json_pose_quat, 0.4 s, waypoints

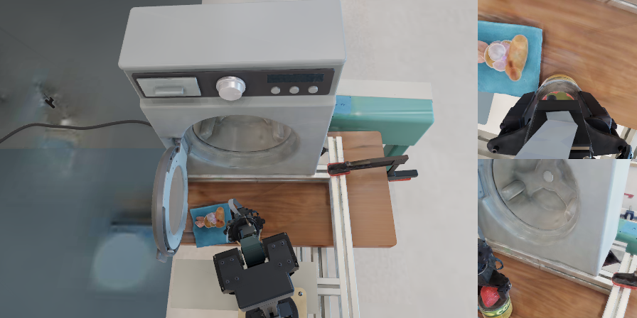R 195 71 70, 17 7 -98, 32 -95 -1, 48. Camera -2 0 923, 41 10 -91, 5 -99 -9
{"arm": {"position": [0.195, 0.071, 0.070], "rotation": [0.022, -0.983, -0.160, -0.090], "gripper": 0.048}}

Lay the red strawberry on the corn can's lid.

{"arm": {"position": [0.203, 0.045, 0.120], "rotation": [0.016, -0.991, -0.104, -0.080], "gripper": 0.049}}
